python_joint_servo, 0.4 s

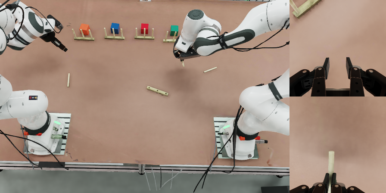R joints -38 36 73 -132 -49 132 -125, 415 -228 89, -1 1 -100, -23 97 1, 8. L joints 8 0 -7 -147 -35 145 72, 451 478 116, 5 -33 -94, -68 -70 21, 36. Camera -315 0 1169, 40 -1 -91, 2 -100 2
right.servo_j([-0.661, 0.637, 1.269, -2.301, -0.860, 2.306, -2.177])
right.gripper.move(0.008)
left.servo_j([0.147, 0.002, -0.130, -2.564, -0.614, 2.524, 1.264])
left.gripper.move(0.036)

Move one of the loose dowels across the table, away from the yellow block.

right.servo_j([-0.459, 0.622, 1.202, -2.235, -0.822, 2.300, -2.054])
right.gripper.move(0.000)
left.servo_j([0.135, -0.125, -0.168, -2.704, -0.521, 2.562, 0.967])
